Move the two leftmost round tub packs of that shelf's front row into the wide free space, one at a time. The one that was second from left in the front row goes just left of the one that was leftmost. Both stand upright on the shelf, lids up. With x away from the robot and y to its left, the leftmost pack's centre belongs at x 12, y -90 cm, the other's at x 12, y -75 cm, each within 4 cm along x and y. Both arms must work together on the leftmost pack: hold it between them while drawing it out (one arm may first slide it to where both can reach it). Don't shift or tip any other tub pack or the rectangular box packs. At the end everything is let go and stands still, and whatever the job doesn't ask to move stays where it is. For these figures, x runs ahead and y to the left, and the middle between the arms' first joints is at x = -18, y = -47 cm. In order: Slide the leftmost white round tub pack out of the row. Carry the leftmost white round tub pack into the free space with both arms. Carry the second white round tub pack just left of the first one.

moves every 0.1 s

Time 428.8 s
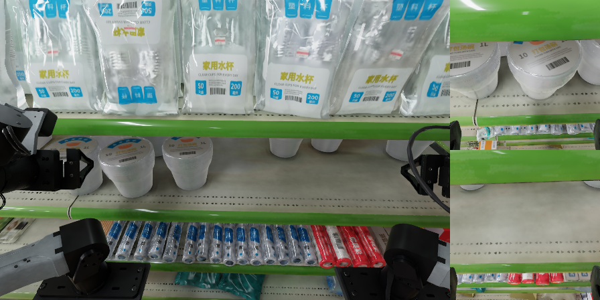C534 R597575344501553585600503497098 L421573349505553585600499494098

R496501501500498499463 L503501500500498499460
R492502503501496499463 L505501499500495499460
R484504506502492498484 L509502501500492498460
R479506507503489497500 L512505502499491498460
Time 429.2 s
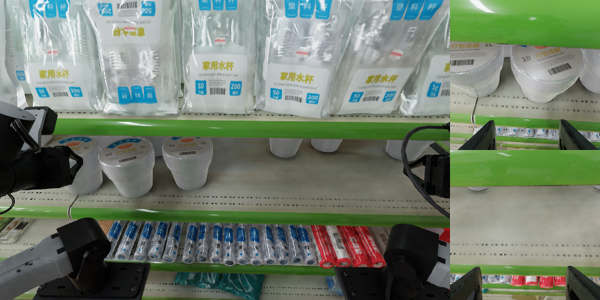C534 R594575345497552585600504502062 L422573349498551586600495505037

R477507507503487495500 L514507503498493498460
R475508507503485494500 L515508503497495498473
R474508507503485493500 L516508505498498497489
R474508507503485494500 L517508507498500496500
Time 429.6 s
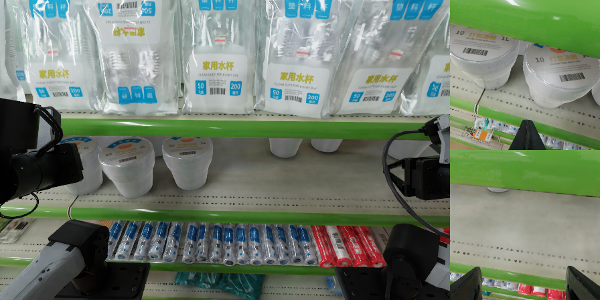C534 R587577348488549586599501513062 L422574350484552584597492523000

R474508506503484493500 L518508509499503495500
R473508506503484494500 L517506512501504494500
R472508506503484494500 L516505514502505494500
R471508506503483494500 L513504515503505493500
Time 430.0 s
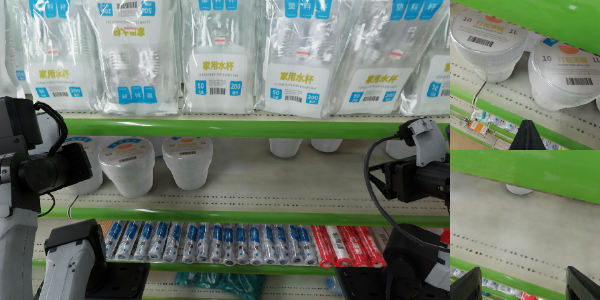C534 R577579351477547585596494529062 L422577352478554581592486535000

R468508506504483494500 L508504517504504492500
R465509507504482494500 L503505518504503491500
R461511507504482493500 L495509517503498489500
R472510504502487493500 L494507512502499491500
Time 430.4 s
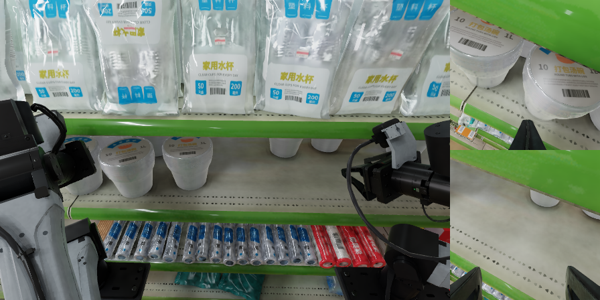C534 R566581354465544583589489544062 L421579356479553582590478537000

R485508500501492494500 L497504506502502492500
R480505503503491495500 L494504507505504492500
R477504505504491496500 L497499511508509494500
R469509505504489493500 L492488520515516499500
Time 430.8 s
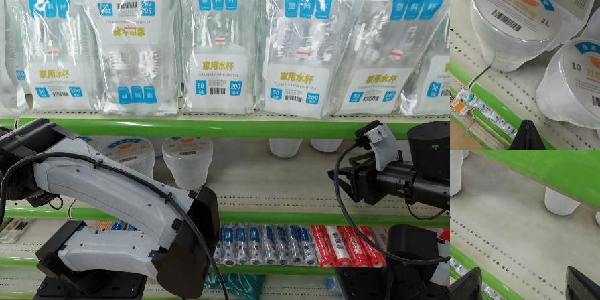C534 R560582355458542580584485552062 L416585355478559578579465550000

R461511503504486492500 L489489520516518500500
R457512503504486491500 L480499514514512494500
R471511502503490491500 L483499510511508496500
R471510502504491492500 L481499509511506497500
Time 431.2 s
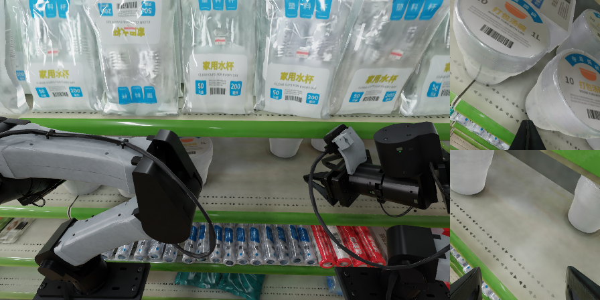C534 R547585356450542576575478562062 L410586359490553584580454538000

R466507502505491493500 L477500509511505496500
R459509502505490491500 L471505508511504491500
R471510501504493491500 L479504506510503493500
R472508501505493492500 L479503507510503494500
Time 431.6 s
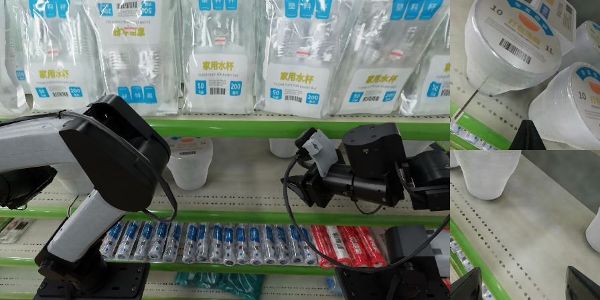C534 R536587357446543572567472568062 L402588360497549587577445534000

R467505502506493494500 L476502508510502494500
R461507502506492493500 L472504509511502491500
R471506501505494493500 L479500508510501493500
R470501501506494495500 L479497510510501495500
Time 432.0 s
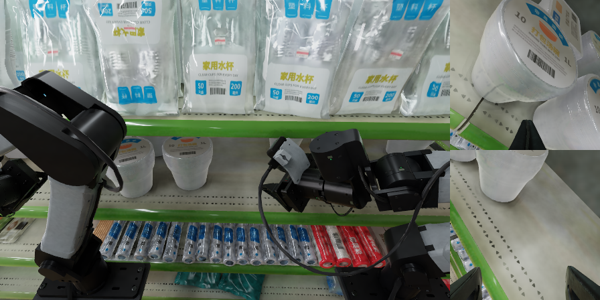C534 R524591357444545569559464572062 L394593362503544590570435529000

R463495501507494497500 L475495512510501495500
R457493502508493497500 L472497514510501491500
R466491502507494498500 L479493512509501493500
R465489502507494499500 L480492514509501494500
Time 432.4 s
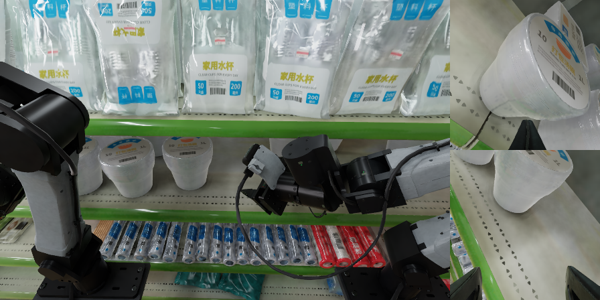C534 R512595358441545567551456574062 L386597365506539592566429526000

R459488501508494499500 L478492516510502494500
R452491501508493499500 L475494518510502491500
R463491501507494499500 L481493515509501492500
R464491502507494499500 L483491516509501492500
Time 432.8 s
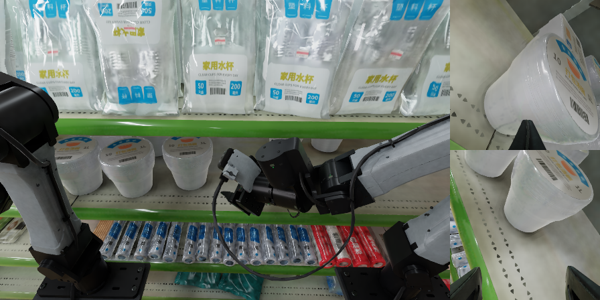C534 R501596358438544565545451575062 L380599369509535593562425522000

R458491501507494500500 L482491519509502492500
R451492500508492500500 L480493521509502490500
R461493499507494499500 L486493517508502491500
R461494499507493499500 L489493517507502490500
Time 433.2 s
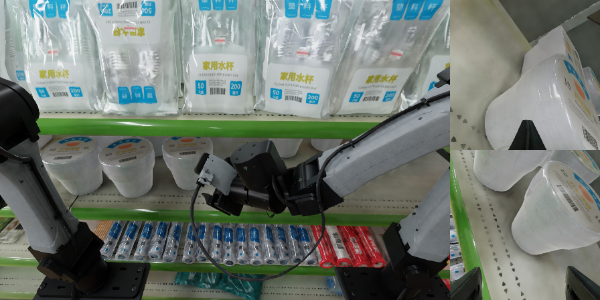C534 R489597359436542564539445574062 L374600374511529595557420518000

R456493499507493501500 L488492519508503490500
R450495500507492500500 L487493521508503489500
R461496498506493500500 L491493517507503490500
R460495498506493501500 L494493517506503489500
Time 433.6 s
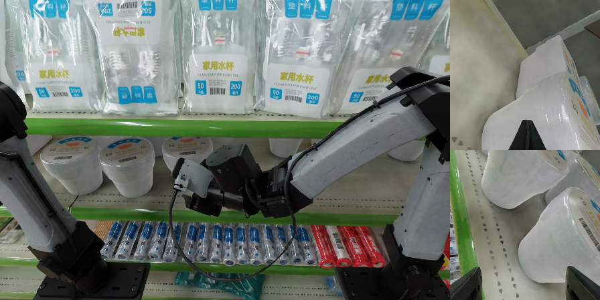C534 R477599361433539563533440573062 L370601380514525596553416514000

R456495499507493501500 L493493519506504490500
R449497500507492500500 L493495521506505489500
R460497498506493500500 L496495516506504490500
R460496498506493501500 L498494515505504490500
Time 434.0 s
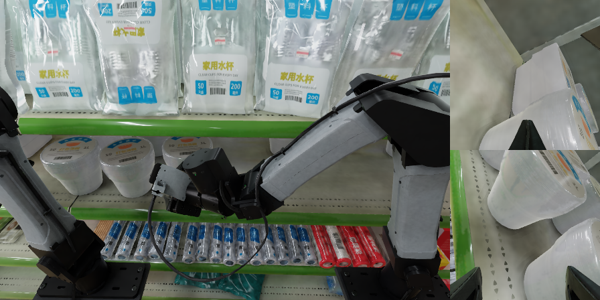C534 R465602362431537562528435571062 L368601385517520596549413509000

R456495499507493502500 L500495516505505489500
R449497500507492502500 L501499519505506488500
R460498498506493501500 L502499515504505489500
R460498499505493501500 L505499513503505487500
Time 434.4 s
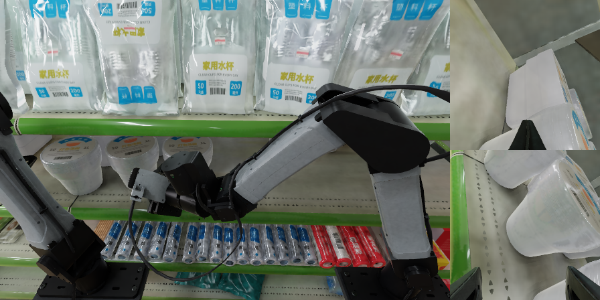C534 R454603363428535560525432569062 L367601390520516597546411505000

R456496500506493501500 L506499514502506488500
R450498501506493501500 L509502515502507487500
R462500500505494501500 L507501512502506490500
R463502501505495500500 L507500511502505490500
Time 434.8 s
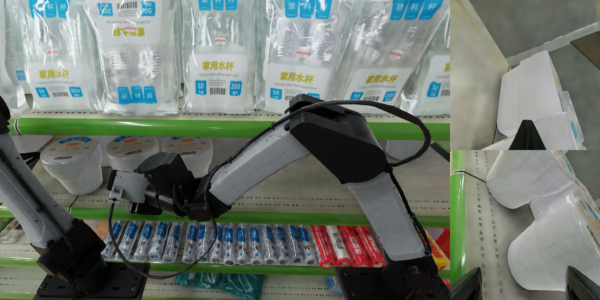C534 R442604365425531558522428566062 L367601395524512596540408502000

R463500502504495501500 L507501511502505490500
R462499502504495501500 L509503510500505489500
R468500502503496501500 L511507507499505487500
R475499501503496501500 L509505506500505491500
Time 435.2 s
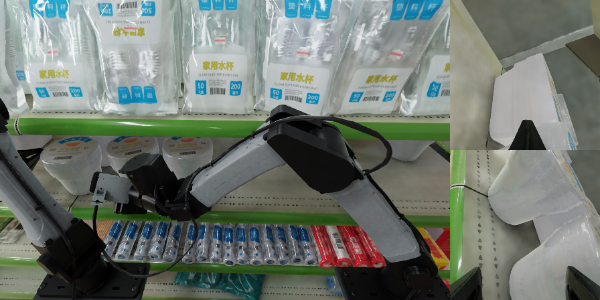C534 R431606367423529557519426564062 L368600398527509596536407498000

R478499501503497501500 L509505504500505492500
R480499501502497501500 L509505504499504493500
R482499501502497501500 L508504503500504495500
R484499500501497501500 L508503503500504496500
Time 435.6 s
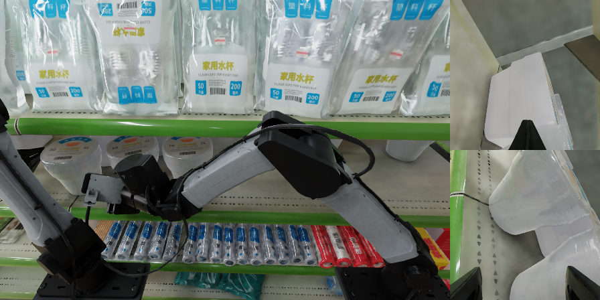C534 R427606367423529556518424563062 L368601400529508595533406498000

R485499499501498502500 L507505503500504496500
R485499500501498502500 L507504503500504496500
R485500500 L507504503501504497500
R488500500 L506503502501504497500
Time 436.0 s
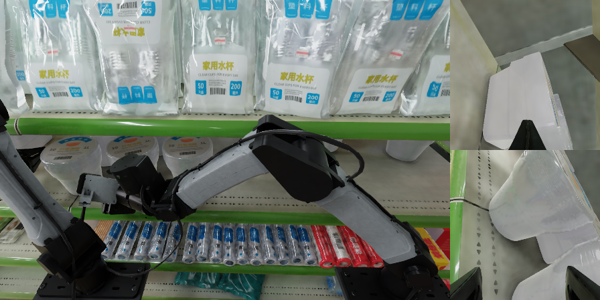C534 R424607368422528556518424563062 L369601401530507595532405497000

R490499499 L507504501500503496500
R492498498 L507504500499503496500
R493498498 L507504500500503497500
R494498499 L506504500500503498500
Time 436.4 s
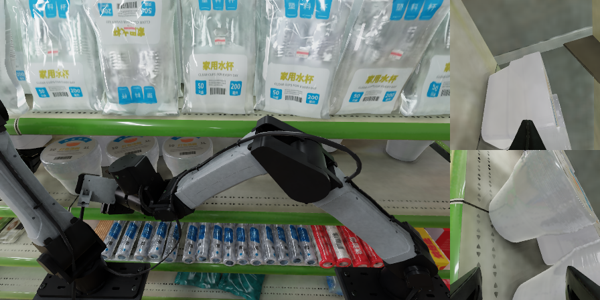C534 R423607368422528556518424563062 L369601401530507595530405497000

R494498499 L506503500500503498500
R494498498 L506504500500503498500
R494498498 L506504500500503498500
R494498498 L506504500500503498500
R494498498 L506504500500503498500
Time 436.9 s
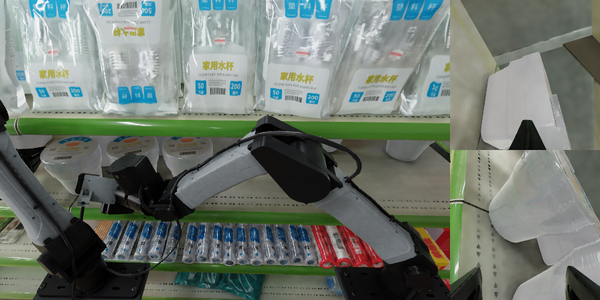C534 R423607368422528556518424563062 L369601401530507595530405497000

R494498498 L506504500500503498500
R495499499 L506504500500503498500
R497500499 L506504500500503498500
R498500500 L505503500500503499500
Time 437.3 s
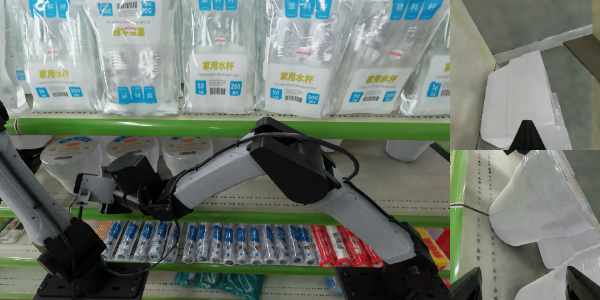C534 R422607368421527555518424563062 L370601401531506595529404497000

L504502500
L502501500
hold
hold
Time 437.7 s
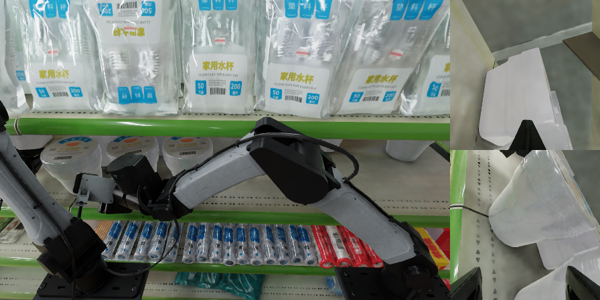C534 R422606368421527555518424563062 L370602401532506594528404497000

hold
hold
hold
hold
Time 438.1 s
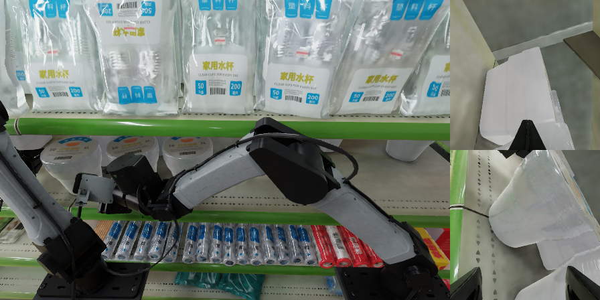C534 R422606368421527555518424563062 L370602401532506594529404496000

hold
hold
R498501502501501501500 L501500502
R496500505 L501499503
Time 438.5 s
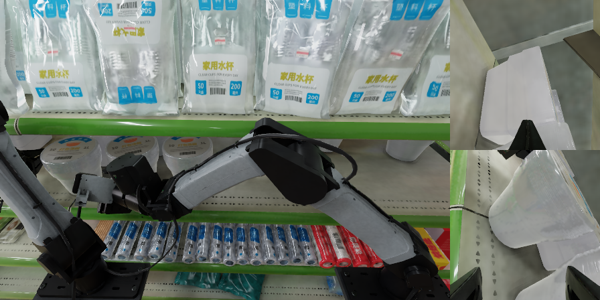C534 R421607368421527555518424562062 L371602401533506594529404496000

R496501507500503502500 L501499504500501500500
R495499507500503503500 L501499504
R496498509499504503500 L500499504500501501500
R497498510499505503500 L499498504
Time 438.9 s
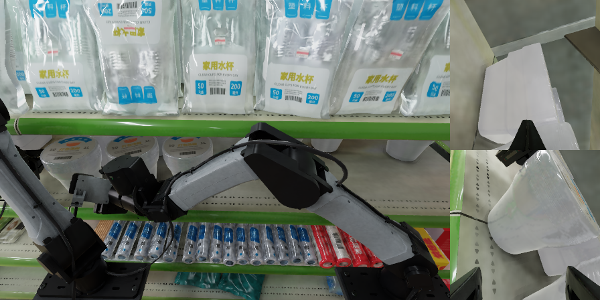C534 R418607368421525555520424562062 L372603402535507594527404497000

R498498511499506503500 L498497504501501502500
R499499512499506504500 L498495505502501503500
R499500513498507504500 L498495506502501503500
R499500514498507504500 L498495506501502502500
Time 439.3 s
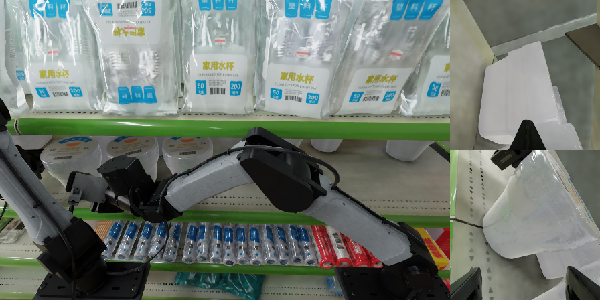C534 R416607370421523558523425562062 L373603403536507593528404496000

R499499515498507504500 L498495506
R500499515498507503500 L499495506501502502500
R500500516498507503500 L499495505502502503500
R500500516499507504500 L500496506502502503500
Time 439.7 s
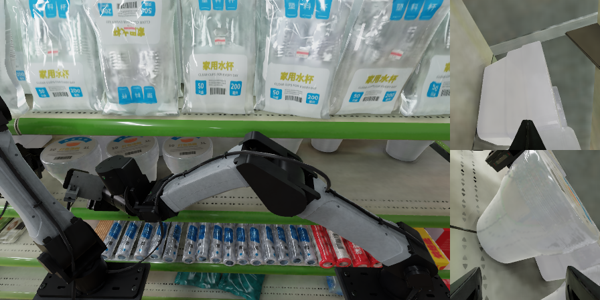C534 R414606372423521560527426561062 L373603404537507593528404496000

R500500516499507504500 L501496506502502502500
R500500516498507504500 L501495506502502502500
R500499516498507504500 L501495506
R500498516498507504500 L500496505500502501500
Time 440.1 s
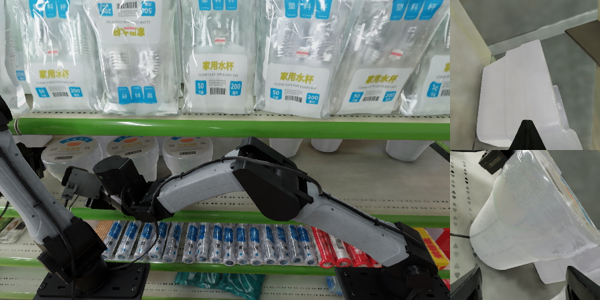C534 R413607374424520562530426561062 L374603405538506592530405494000

R500499516498507504500 L501496506
R500500516498507504500 L503494505502502503500
R500500516499508504500 L504493506503502504500
R501501516499508504500 L505494505502502503500
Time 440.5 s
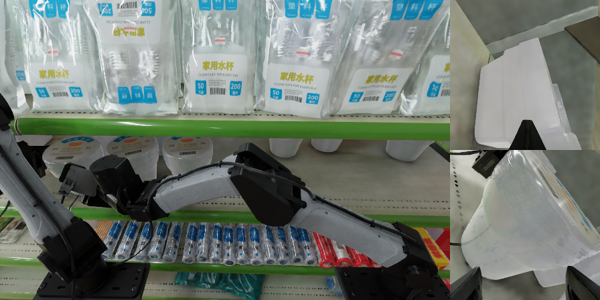C534 R410606377426517565535428559062 L375603407540506591531405493000

R501501516498507503500 L505497504
R503501513498506502500 L506497502
R504499512499505503500 L508497501
R505498510499504502500 L509498499
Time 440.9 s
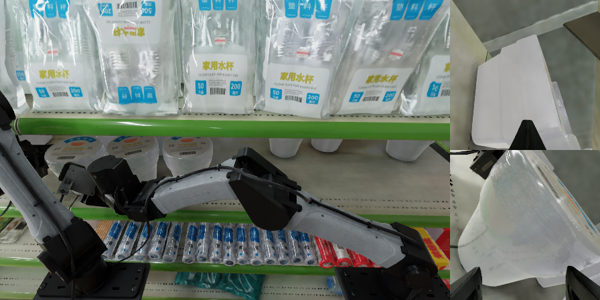C534 R410607378427517566537428559062 L376603407541506591532406492000

R505498510499504502500 L511498498
R505498510499504502500 L510496498
R505498510499504502500 L509495498
R505498509499504502500 L512493498
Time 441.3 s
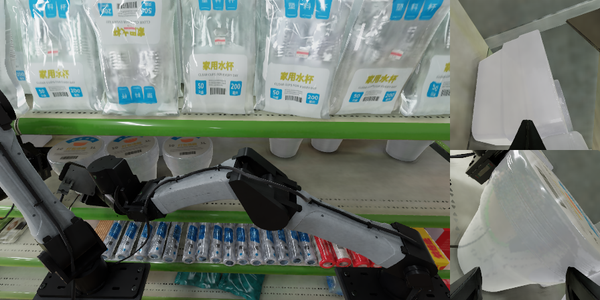C534 R410607378428517567538428559062 L378604407540507591531405493000

R505499509499504502500 L514492498
R504499508499503502500 L516492498
R503499507499502502500 L517492498
R500500500500500500500 L500500500500500500500
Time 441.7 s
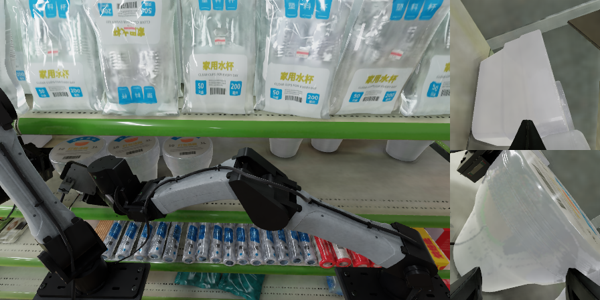C534 R411607379430517569539428557062 L379604406538507592532405495000

R500500500 L500500500500500500500
hold
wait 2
R499494498499499502500 L508499498501504499500
R498488497499497503500 L514499496501507498500
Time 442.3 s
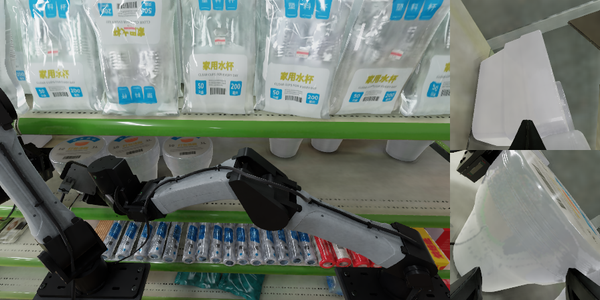C534 R411607379430517569539428557062 L379604406538507592532405495000

R497483494499496504500 L518499493501509497500
R497479491498495505500 L521499489501510496500
R498478488497493505500 L520498484501509496500
R499477485497492504500 L519498480501508496500
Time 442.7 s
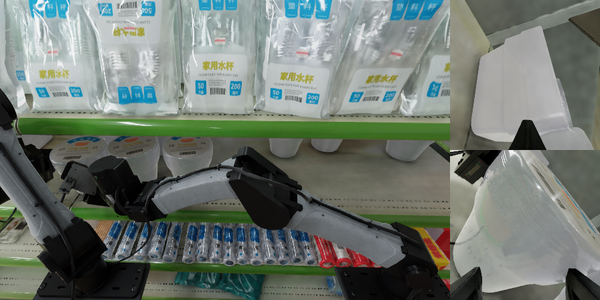C534 R411607379429517569539429558062 L380605405539507592528404496000

R498476483497491504500 L517495478501506498500
R497476483497491504500 L515492479502506499500
R497476484497490504500 L513488482504505503500
R497476483497490504500 L511486484505505504500
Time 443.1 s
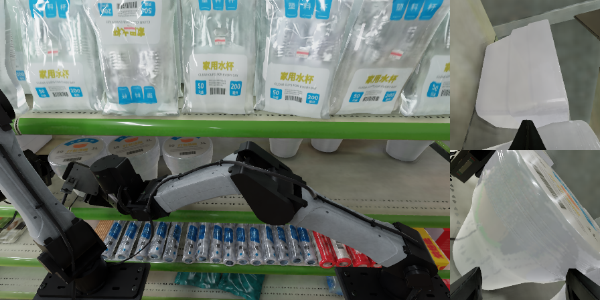C534 R412607378428519567538429560062 L380607401539509592524403500000

R497476483498490505500 L511485484505505504500
R496476483498490505500 L510484485506505504500
R496476483498490504500 L509483487508505506500
R496476482498490504500 L509482488507505505500
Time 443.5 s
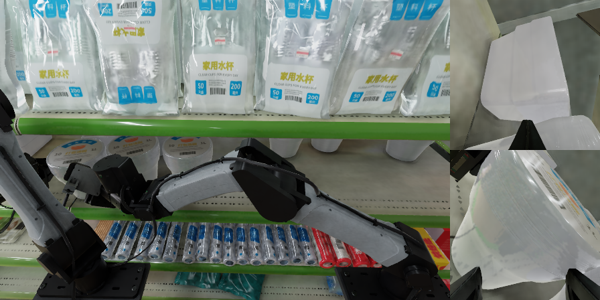C534 R413607377426519565536430562062 L380607397537511592524403502000

R496476482498490504500 L509483488506504503500
R496476481498490504500 L508481489507504505500
R495476480498489504500 L508482489507504504500
R495475480498489504500 L507481490507503505500
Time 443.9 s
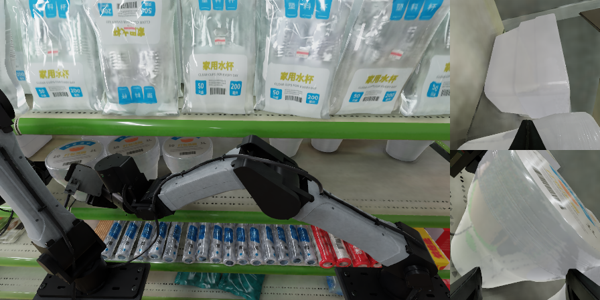C534 R414607375425521563534430563062 L381608394537513592523403505000

R495475480498489504500 L506481491507503506500
R496475480498489504500 L506481490506503504500
R496475480498489504500 L506482491507502505500
R496475479498489505500 L505481492508502508500
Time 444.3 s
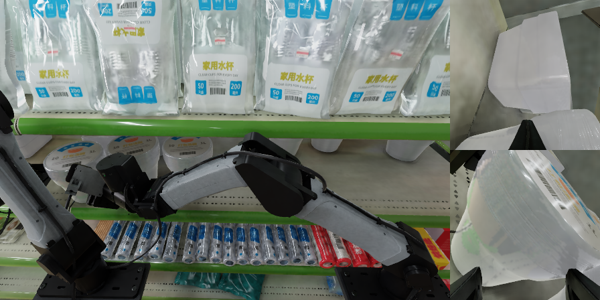C534 R414607374423522560531431565062 L381608391536515592524403507000

R496475479498489505500 L506483491506501504500
R497475479498489504500 L505484490505501503500
R497475479498489504500 L505483492505501504500
R496475479498489504500 L504483493506501505500
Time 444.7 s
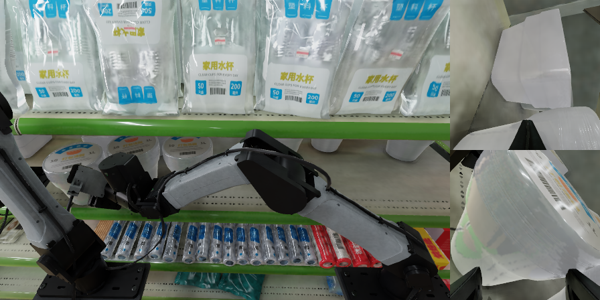C534 R415607373422523558529431567062 L381608388535517592523403509000

R495475480499489505500 L504483496506502505500
R495475481499490505500 L504483498506502504500
R494475481499491505500 L503483500507502504500
R494475481499491504500 L503483500507501502500
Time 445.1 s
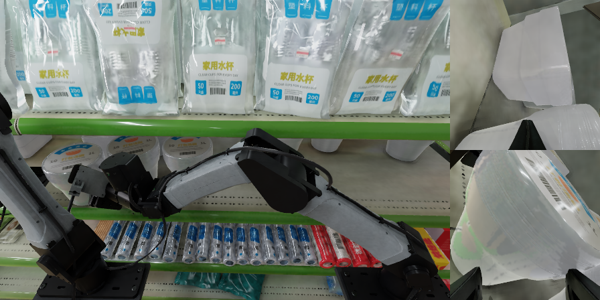C534 R415607373421523557529432567062 L381608387535518592526404509000

R494475482499491504500 L504484500506501501500
R494475482499491505500 L505484499506501499500
R495474483499492505500 L506484499505501499500
R495475483499492504500 L505484499505501499500
R496480487499494503500 L504487499504501499500
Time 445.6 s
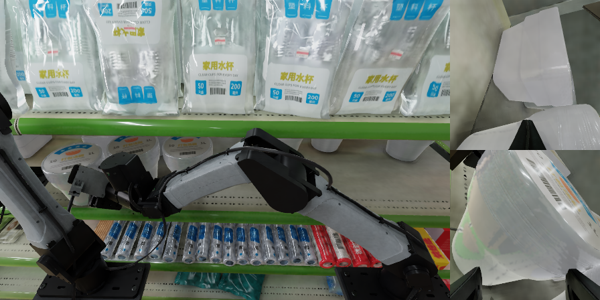C534 R415607372421523556528432567062 L381607387535518592528404508000

R497486490500496502500 L503491500503501500500
R499491494500497502500 L500494500
R501496498500499501500 L497497501501500500500
R503497499499499500500 L496496503501501500500
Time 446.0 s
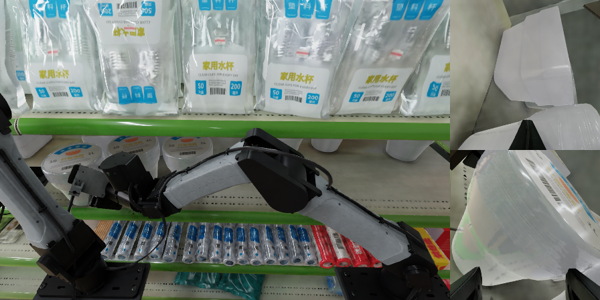C534 R415607372421523556528432567062 L381608387535519592528404509000

R504498500498500499500 L495494504500502500500
R504498499497500499500 L496492506501504501500
R504497499496500498500 L497491507502505503500
R503495499495501498500 L498490508503505505500
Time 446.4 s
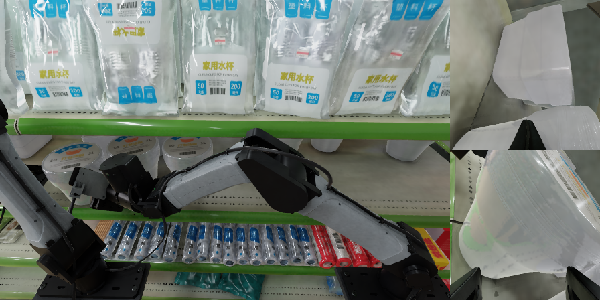C534 R416610372422528556525432569062 L381607388539520590524404511000

R502489499494501500500 L499489508503505505500
R500481501494502503500 L498489507503505505500
R499475503495503504500 L498491507502505505500
R499473504495503504500 L498492507503506505500
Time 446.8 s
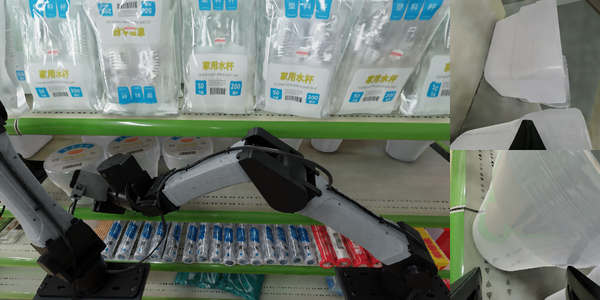C534 R416613372423534554522434572062 L382605390543520588525404509000

R500474504495503503500 L498492508502506505500
R498475504495503504500 L499494507503505507500
R496474505496503505500 L502494505502504507500
R495475505497503506500 L504496503501503504500
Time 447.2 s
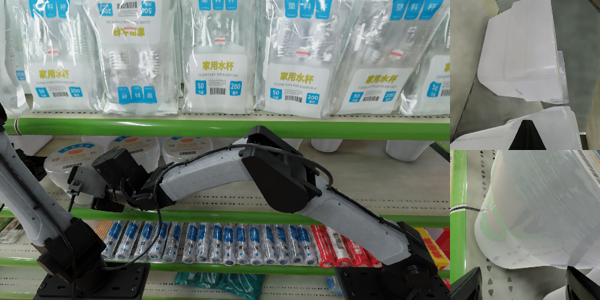C534 R416612371426540554521437575062 L382603392548519586528404506000

R495476505498502506500 L503497502500502503500
R495478505499502506500 L502497502
R496479505500502506500 L501497502
R496480505500502506500 L501497501
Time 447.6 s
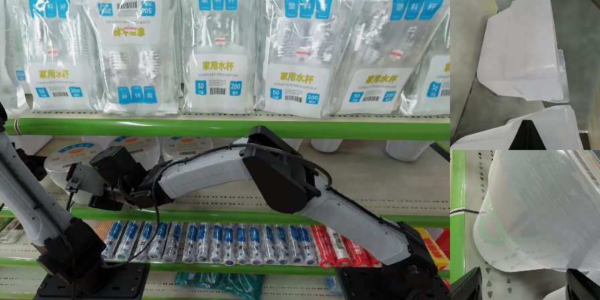C534 R416611372426540554521438576062 L383603392548520585529404506000

R497480505500501506500 L501497501
R497480504500501506500 L501497502
R497481504500501506500 L501497502
R497481504500501506500 L501497501
R497481505500501506500 L502497501
R497481504501501506500 L501497502
R497481504501501505500 L501497502
R497481504500501505500 L501497501
R497481504501501506500 L502497501
R497481504501501506500 L501497501
R497481504501501505500 L501497501
R497481504500501505500 L501497501
R497481504500501505500 L501497501
R497481504501501506500 L501497501
R497481504501501506500 L501497501
R497481504501501505500 L501497501
